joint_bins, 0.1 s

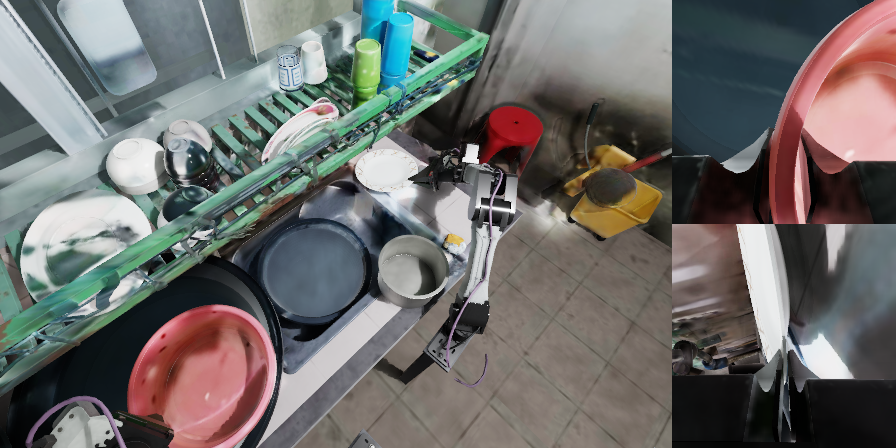R joints -57 140 99 -15 -61 40, 407 -563 40, 88 25 -40, -40 -7 -91, 3. L joints 40 88 99 -63 34 17, 322 392 285, 75 -9 -66, 10 -97 24, 19. Camera 72 188 966, 37 -39 -84, -73 -68 0

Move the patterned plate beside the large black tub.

129 129 126 131 128 131 0 128 128 128 128 128 128 0
